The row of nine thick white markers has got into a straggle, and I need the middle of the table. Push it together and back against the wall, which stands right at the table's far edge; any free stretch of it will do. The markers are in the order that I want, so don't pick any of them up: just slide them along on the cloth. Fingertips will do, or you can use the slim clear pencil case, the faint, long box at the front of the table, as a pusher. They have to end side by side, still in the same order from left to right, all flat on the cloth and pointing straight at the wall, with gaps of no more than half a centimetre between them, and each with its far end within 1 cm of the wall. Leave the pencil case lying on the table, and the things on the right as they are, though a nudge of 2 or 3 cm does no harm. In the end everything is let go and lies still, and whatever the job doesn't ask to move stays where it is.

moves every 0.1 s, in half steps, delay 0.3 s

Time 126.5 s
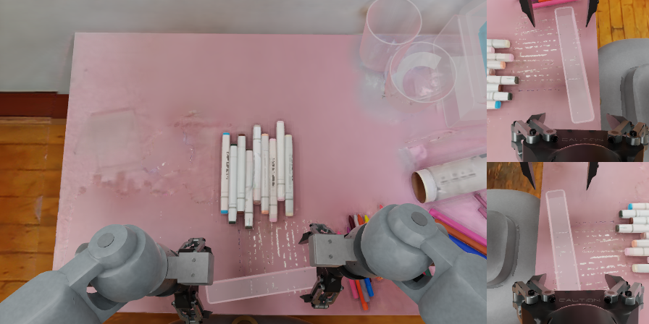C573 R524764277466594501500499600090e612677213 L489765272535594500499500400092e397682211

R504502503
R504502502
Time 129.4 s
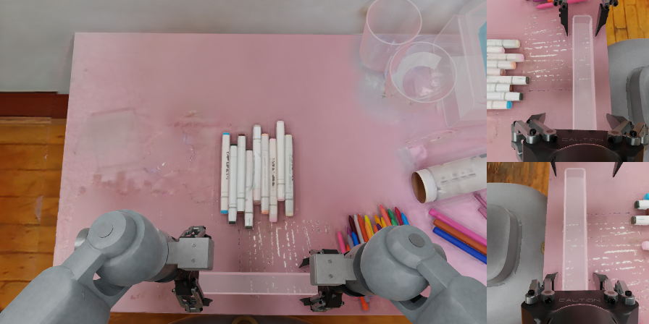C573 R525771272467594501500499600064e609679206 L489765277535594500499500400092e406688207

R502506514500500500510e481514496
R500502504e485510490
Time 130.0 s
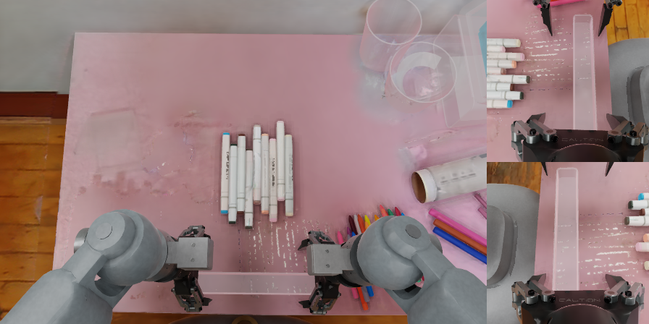C573 R524772275466594501500498600091e605682206 L489765277535594500499500400092e408689205

hold
hold
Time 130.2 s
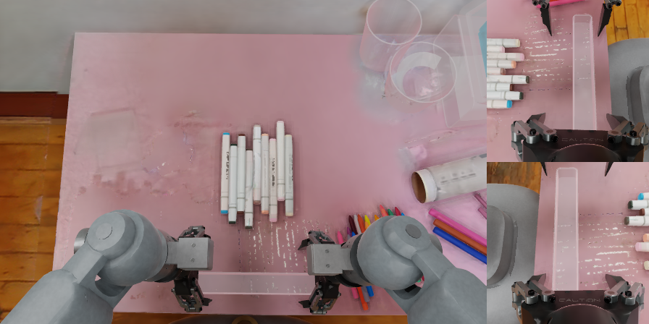C573 R524772275466594501500498600091e605682206 L489765277535594500499500400092e409689205

hold
R500502500 L500516500
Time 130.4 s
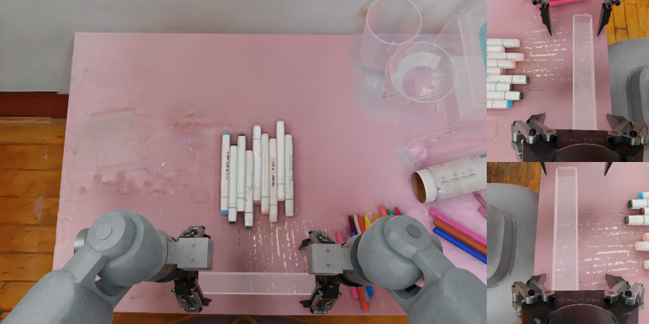C573 R525773275466594501500498600091e605682206 L489765277535594500499500400092e409689204

L500534500
R500502502 L498544498
R500502502e484508488 L500542498e526510485
R500502516e479514496 L501528512e528512495
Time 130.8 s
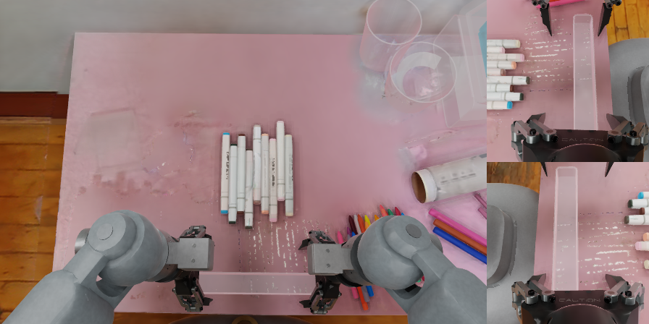C573 R525773275466594501500499600091e605682206 L489767278535594500499501400092e410690204

R499502526 L499516524
R502500550 L496506549
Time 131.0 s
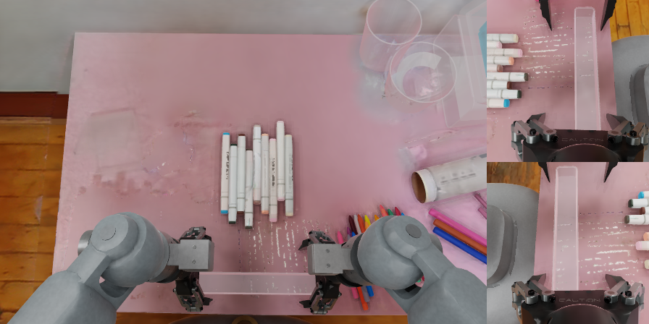C573 R525773276467594502500498600091e604682206 L489771278535594500498501400092e412691203

R500498563 L499504557
R498498569 L500502564
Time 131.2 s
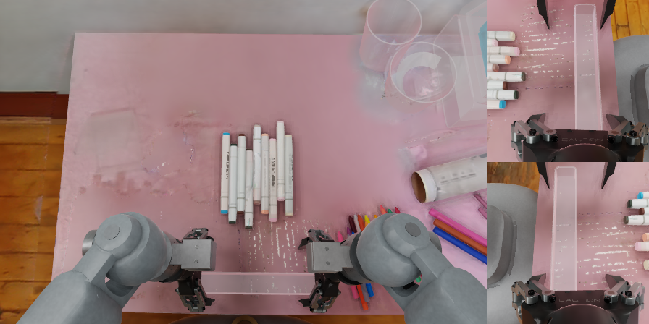C573 R525773277466594501500499600091e603683206 L489773279535594500499500400092e414692204

R498500567 L500502564
R498500569 L500502566
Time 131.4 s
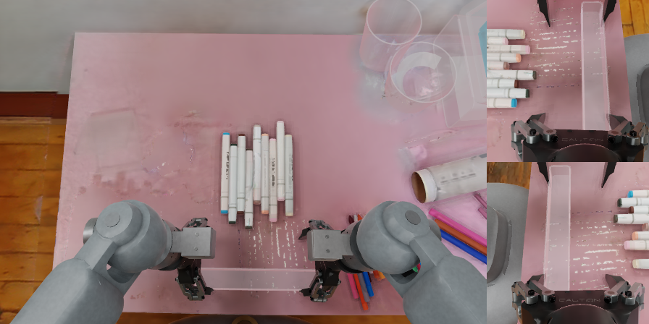C573 R525773282467594501500499600091e601685209 L489773284535594500499500400092e415693207

R498500569 L502504566
R498500569 L500504564
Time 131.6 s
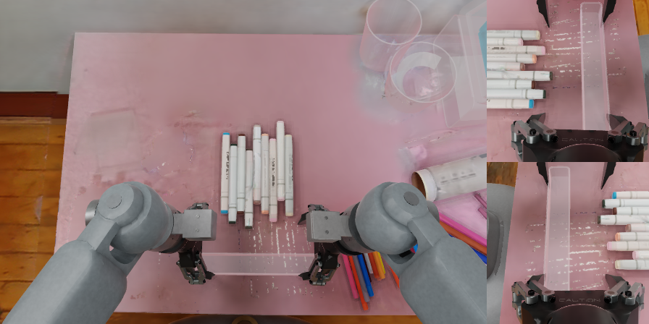C573 R525773288466594501500499600091e599686214 L489773290535594500499500400092e417694213

R498502567 L500504564
R499500573 L501502570
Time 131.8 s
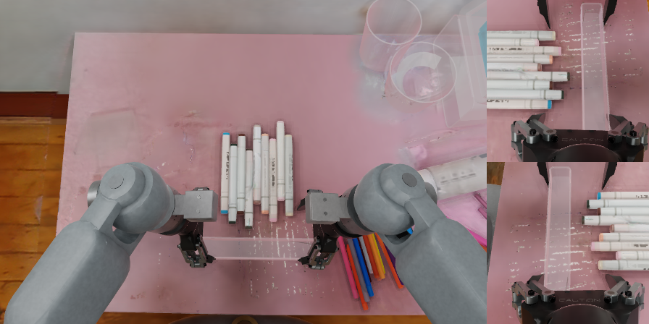C573 R524773297466594501500499600091e597688221 L490773299535594500499501400092e419695220

R500500579 L501502574
R501500589 L500504583e506486580
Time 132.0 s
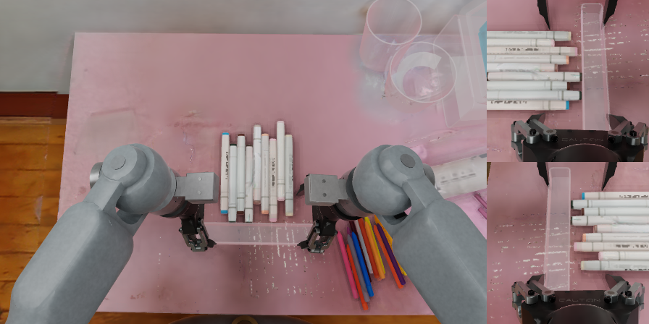C573 R524773302466594501500499600091e595689225 L490773304535594500499501400092e421695224

R501500593 L499504587e502480586
R503500594e482480587 L491506592
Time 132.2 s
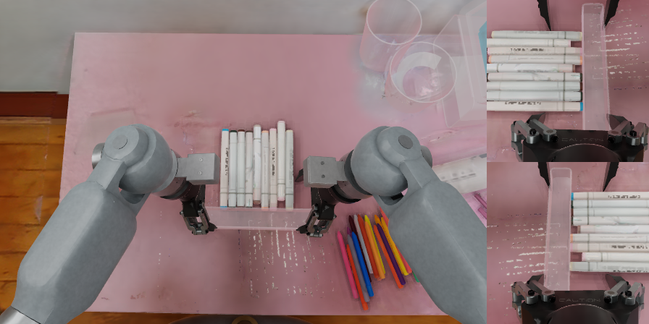C573 R524773311466594501500499600091e592689233 L490773314535594500499501400092e423695233

R503500594e483474589 L497508589
R508500598 L499506589
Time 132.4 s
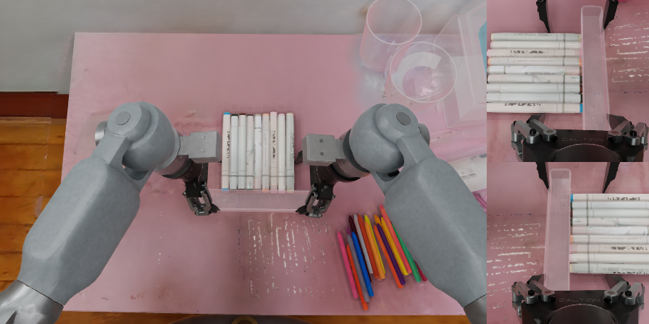C573 R524773318466594501500499600091e590689239 L491773320535594500499500400092e424694239

R504500596 L497504589e515462587
R505500592 L495506587e515454589
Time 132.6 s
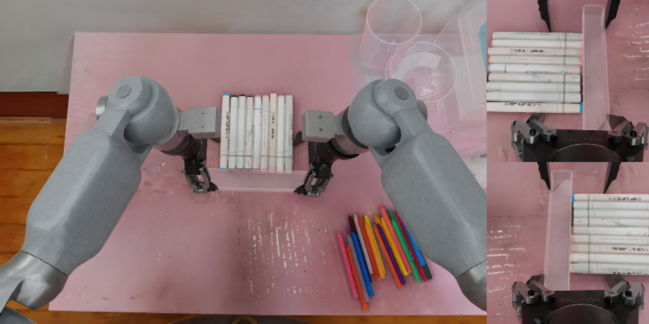C573 R524773330466594501500499600091e587687249 L491773332535594500498501400092e427691250

R505500592 L491508588
R504500582 L493508573
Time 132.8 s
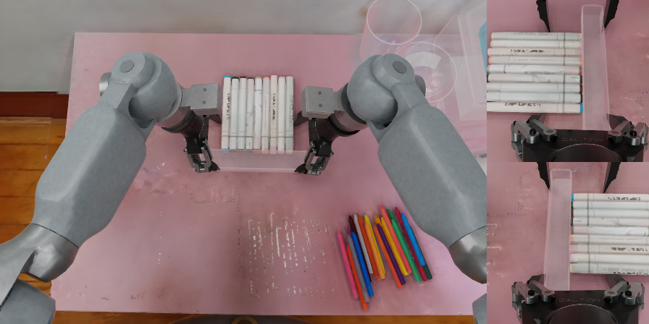C573 R524773337466594501500498600091e584685256 L491773339535594500498501400092e430689256

R507500570e467454573 L496506563
R508502547e480460553 L493508543
